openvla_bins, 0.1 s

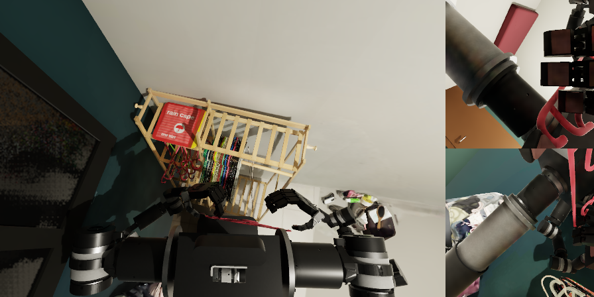R 315 358 1069, -50 30 -82, -85 -38 38, 104, tips -34 86 166, 32 197 216, 28 224 192, 28 242 161. L -57 317 1035, 13 49 -86, -99 -1 -15, 31, tips -22 -99 156, -24 -148 162, -40 -146 121, -39 -163 94. Camera 1368, -1 -38 -93

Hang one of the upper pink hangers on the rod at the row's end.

127 122 118 129 126 121 227 128 128 128 128 128 128 128 128 128 128 128 128 128 128 128 128 128 128 62 128 128 128 128 128 128 128 128 128 128 128 128
